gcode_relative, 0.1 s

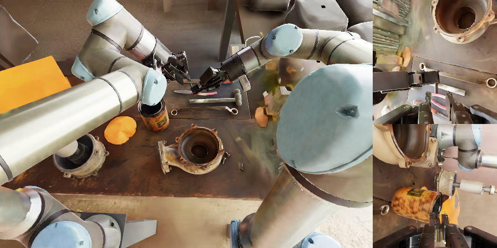R 480 -7 187, -36 86 -36, -24 29 93, 11. L 503 33 218, 4 -57 -82, -17 81 -56, 24. Camera 81 -8 755, 43 4 -90, 4 -100 -3

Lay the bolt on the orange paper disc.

T1 G91 G1 X0.5 Y-0.2 Z0.5 A0.0 B0.0 C0.0 S0.2
T2 G91 G1 X0.3 Y0.2 Z0.2 A0.0 B0.0 C0.0 S24.4
